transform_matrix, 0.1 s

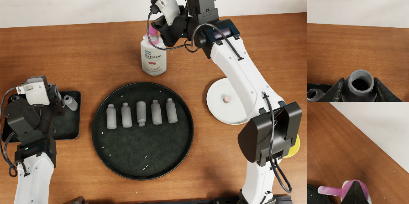R 516 2 276, 52 68 -51, 79 -61 -1, 0. L 370 331 189, 92 5 -38, 6 -100 2, 31. Camera 24 20 891, 37 0 -93, -5 -100 -2
right matrix: 0.321 0.789 0.524 0.516 0.402 -0.614 0.679 0.002 0.858 -0.007 -0.514 0.276; gripper: 0.000
left matrix: 0.381 0.057 0.923 0.370 0.040 -0.998 0.045 0.331 0.924 0.019 -0.382 0.189; gripper: 0.031

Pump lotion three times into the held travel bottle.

right matrix: 0.321 0.789 0.524 0.516 0.402 -0.615 0.679 0.002 0.858 -0.007 -0.514 0.276
left matrix: 0.352 0.302 0.886 0.336 0.182 -0.951 0.252 0.404 0.918 0.073 -0.390 0.162; gripper: 0.000
